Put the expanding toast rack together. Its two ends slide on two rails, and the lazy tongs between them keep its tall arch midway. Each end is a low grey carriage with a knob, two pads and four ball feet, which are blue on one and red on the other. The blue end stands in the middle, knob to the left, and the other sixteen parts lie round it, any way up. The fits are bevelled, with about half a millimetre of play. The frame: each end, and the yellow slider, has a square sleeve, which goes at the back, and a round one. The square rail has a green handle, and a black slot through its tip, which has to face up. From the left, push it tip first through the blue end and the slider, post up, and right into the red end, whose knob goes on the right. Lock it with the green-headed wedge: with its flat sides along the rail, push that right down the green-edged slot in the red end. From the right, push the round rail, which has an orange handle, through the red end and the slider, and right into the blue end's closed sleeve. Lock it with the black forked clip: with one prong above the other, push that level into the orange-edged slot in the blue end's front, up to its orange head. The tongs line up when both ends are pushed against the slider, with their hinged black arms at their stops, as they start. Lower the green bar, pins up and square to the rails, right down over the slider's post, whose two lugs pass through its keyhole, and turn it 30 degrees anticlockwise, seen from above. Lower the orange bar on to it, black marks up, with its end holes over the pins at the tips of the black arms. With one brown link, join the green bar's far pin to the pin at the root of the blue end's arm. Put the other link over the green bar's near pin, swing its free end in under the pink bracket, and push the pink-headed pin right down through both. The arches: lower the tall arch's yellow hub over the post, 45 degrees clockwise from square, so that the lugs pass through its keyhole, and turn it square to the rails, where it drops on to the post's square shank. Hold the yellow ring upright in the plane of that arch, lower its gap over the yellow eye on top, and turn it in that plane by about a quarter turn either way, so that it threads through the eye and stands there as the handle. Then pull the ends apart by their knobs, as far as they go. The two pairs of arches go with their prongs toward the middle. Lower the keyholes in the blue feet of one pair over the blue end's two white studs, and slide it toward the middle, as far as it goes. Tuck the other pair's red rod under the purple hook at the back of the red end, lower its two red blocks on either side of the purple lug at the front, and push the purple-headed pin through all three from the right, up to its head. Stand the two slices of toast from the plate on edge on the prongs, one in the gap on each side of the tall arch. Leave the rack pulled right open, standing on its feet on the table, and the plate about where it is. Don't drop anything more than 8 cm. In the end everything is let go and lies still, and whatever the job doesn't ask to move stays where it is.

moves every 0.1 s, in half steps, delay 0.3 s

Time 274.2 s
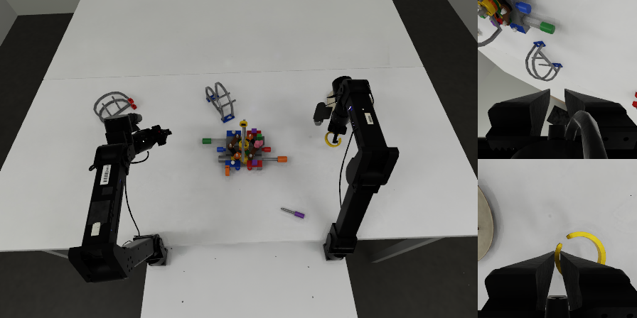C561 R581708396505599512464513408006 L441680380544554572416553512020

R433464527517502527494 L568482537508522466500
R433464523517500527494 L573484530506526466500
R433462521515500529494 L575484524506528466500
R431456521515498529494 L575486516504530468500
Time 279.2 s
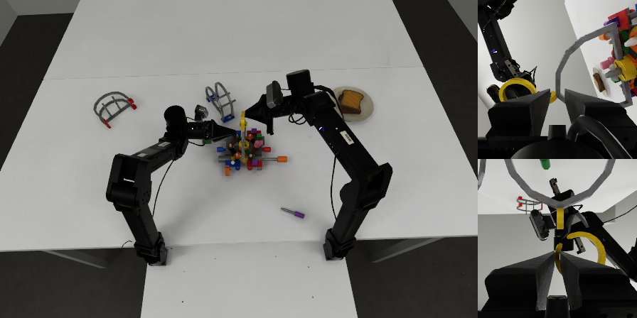C561 R501667383406534505494500400006 L494683377600499495502592540020

R500510504500500500494 L520498503
R499506512496500500494 L518498501
R499504512484500499494 L510498502
R502510508472500499494 L504500502
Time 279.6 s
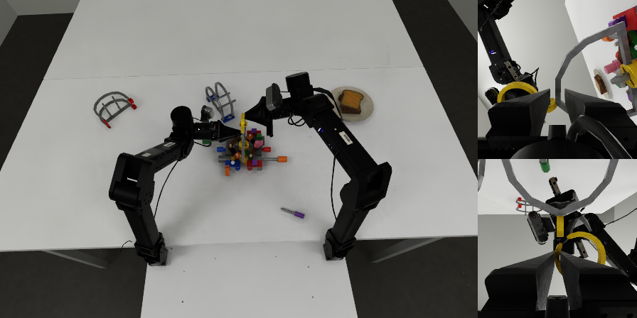C561 R501670383406534505495500400006 L500684377600500495502591540020

R502512504460500500494 L500500502498500500480
R502512504454500502494 L500498500498500500480
R502514502452500502494 L500498500500500500492
R502516502452500502494 L500498500500500500493
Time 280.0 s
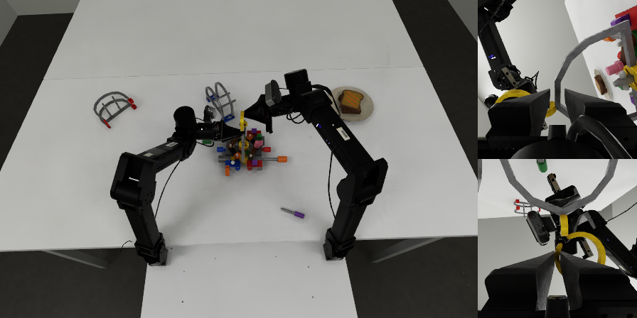C561 R500670385406533499496485401006 L501684377600500495502591540008

R500516502452500500494 L500498500500500500493
R500518502452500500494
R502518500454500500494
R502518498456500502494
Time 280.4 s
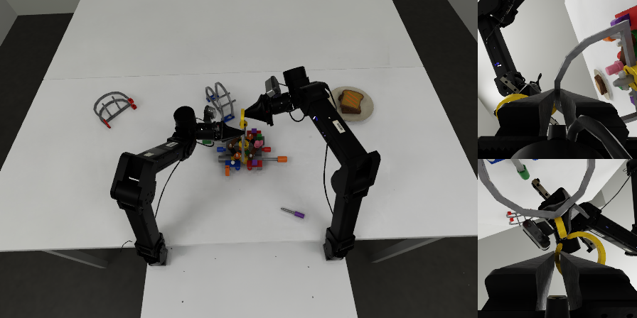C561 R500671386405531490497461408006 L501684377600500495502592540008

R500516496458500502494
R500516498462500500494
R500512498474500499494
R500508498488498499494
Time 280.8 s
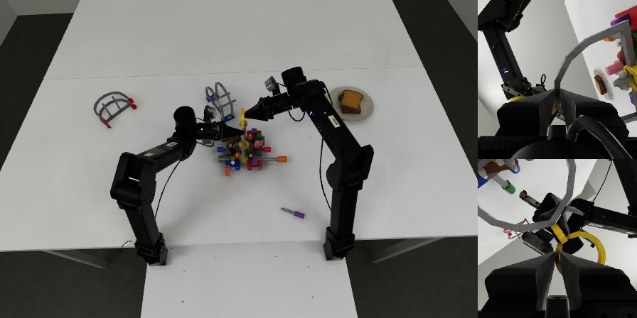C561 R501674386405526483497438421006 L501684377600500495502592540008

hold
R500504498
R500504498
R500504500
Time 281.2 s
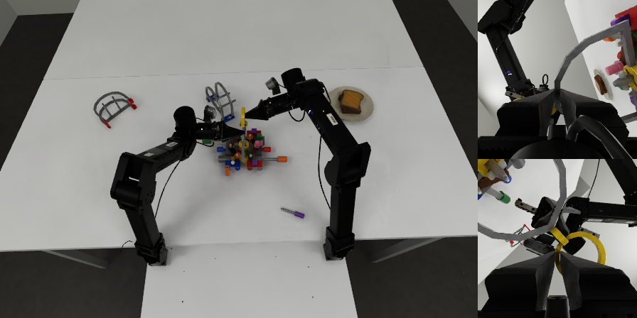C561 R501675386405524481497431428006 L501684377600500495502592540008

R500504500
hold
hold
hold
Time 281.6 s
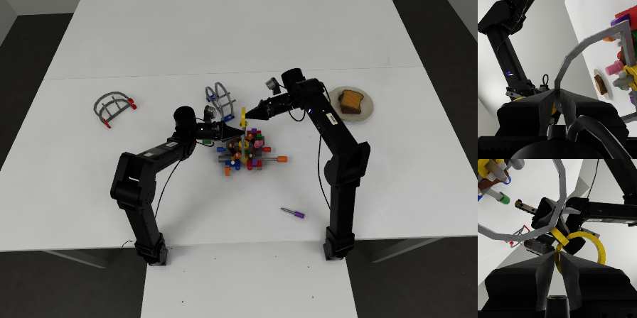C561 R501675386405524481497430429006 L501684377600500495502592540008

R500504500504500500494
R500508502510500502494
R500504504516502501494
R500496504520502501494
R502494506522502499494
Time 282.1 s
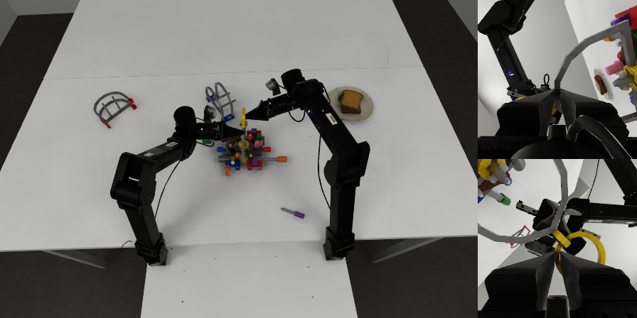C561 R501677386405524481497431427006 L501684377600500495502592540008

R500496506522500497494
R500498506524502497494
R500496506526502497494
R500496508528502497494
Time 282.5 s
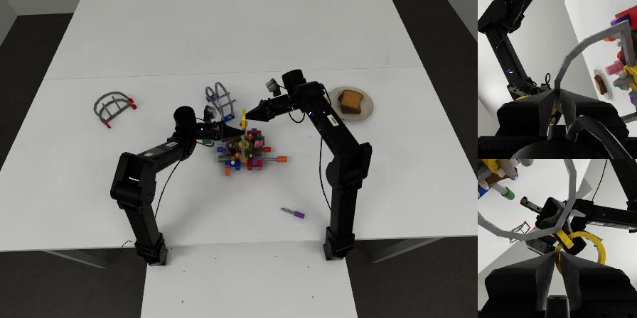C561 R501676387405526484497439421006 L501684377600500495502592540008

R500494506528502497494
R500498506518502497494
R500500506510502496494
hold
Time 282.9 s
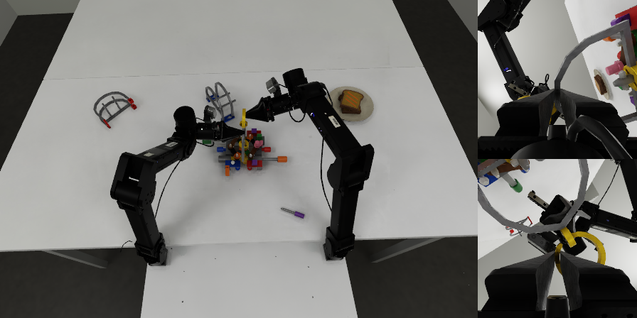C561 R501675388405528488497453412006 L501684377600500495502592540008

hold
hold
hold
hold
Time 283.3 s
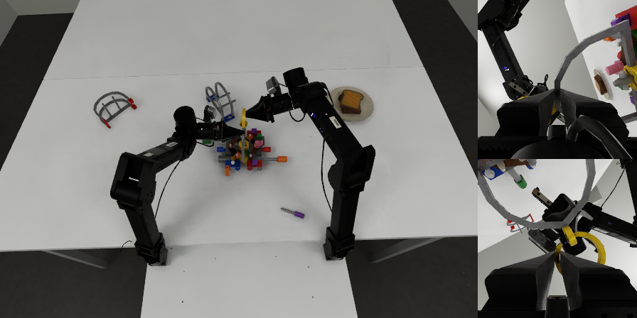C561 R501675388405529489497455411006 L501684377600500495502592540008

hold
R500500504512500499494
R500496506524500499494
R500494508536500498494
R502494508540500498494
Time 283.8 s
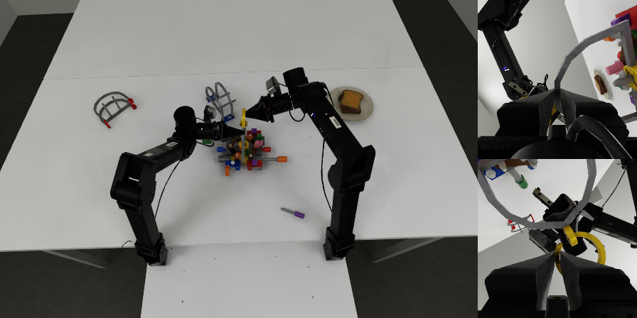C561 R501675388405530489497457410006 L501684377600500495502592540008

R502494508542502498494
R502492508542502498494
R500492508542502496494
R500492506542500498494
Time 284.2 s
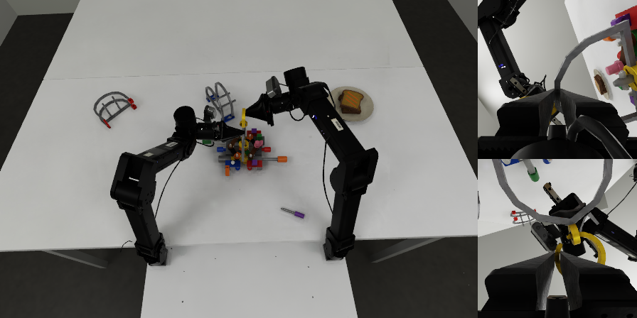C561 R501673389405532496496478402006 L501684377600500496502592540008

R500494506540500498494
R502494506536502498494
R502496506522502497494
R500498504510502498494
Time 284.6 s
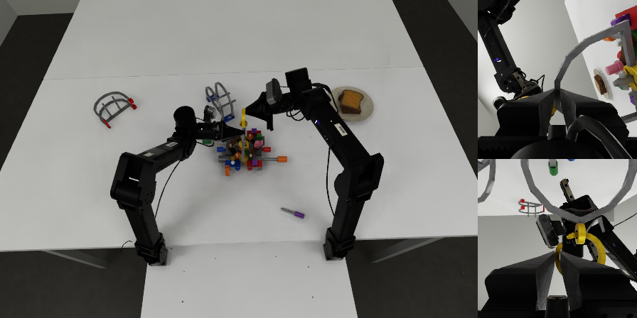C561 R501671389406533506497507400006 L501684377600500496502592540008

hold
hold
hold
hold
